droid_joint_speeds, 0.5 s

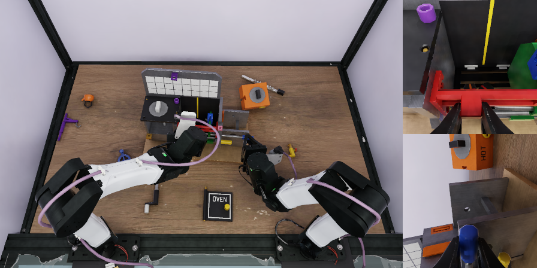R joints 43 88 17 51 34 104, 321 -133 109, 95 12 -27, -27 0 -96, 14. L joints -51 89 49 0 -37 -28, 332 64 142, 86 -8 -51, -9 -100 1, 16. Camera -178 25 979, 51 -1 -86, 0 -100 1

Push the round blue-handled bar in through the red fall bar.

[0.08, 0.07, 0.08, -0.02, 0.07, 0.03, 0.90, 0.00, 0.00, 0.01, 0.00, 0.00, 0.00, 1.00]
